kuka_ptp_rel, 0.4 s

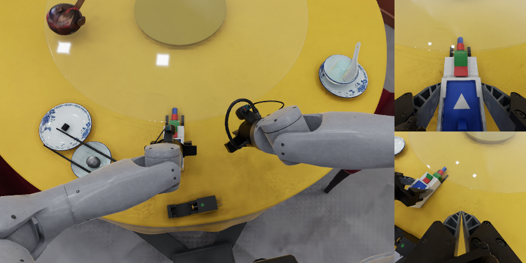R joints -8 -26 -25 -124 108 24 -42, 376 -144 119, 43 18 -88, 40 -92 0, 0. L joints 40 -57 2 -101 -103 13 61, 408 32 22, 51 -10 -85, -19 -98 0, 62. Camera 104 19 856, 37 -7 -93, -19 -98 0

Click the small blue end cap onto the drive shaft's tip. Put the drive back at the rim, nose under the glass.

L: PTP_REL {A1 -0.39, A2 -0.44, A3 -0.14, A4 0.77, A5 -0.23, A6 0.24, A7 -0.48}
L: GRIP(50.0)
